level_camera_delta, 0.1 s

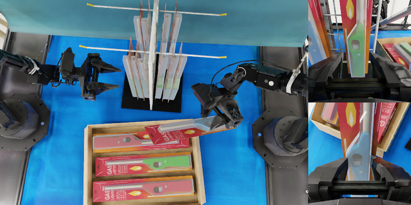R 179 777 149, -32 80 -51, -43 36 83, 36. L -119 760 293, 100 -1 -7, -7 -1 -100, 50. Camera 916, 1 96 27, 100 -1 0

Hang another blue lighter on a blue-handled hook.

R525499526495504514464 L500500500500500500501
